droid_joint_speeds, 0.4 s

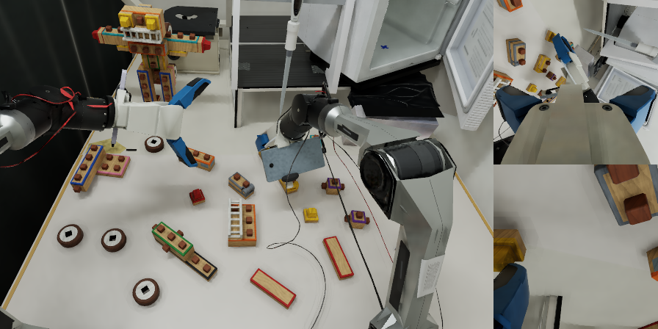R joints 15 113 -84 10 37 -52, 512 -117 45, 45 17 -87, -34 94 1, 15. L joints -4 97 -71 -67 56 118, 405 34 217, 39 -82 -43, 56 -16 81, 47. Camera -136 -16 705, 66 -5 -75, -3 -100 5

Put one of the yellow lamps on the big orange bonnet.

[-0.08, -0.18, -0.05, 0.24, 0.41, -0.80, 1.00, 0.00, 0.00, 0.00, 0.00, 0.00, 0.00, 0.67]
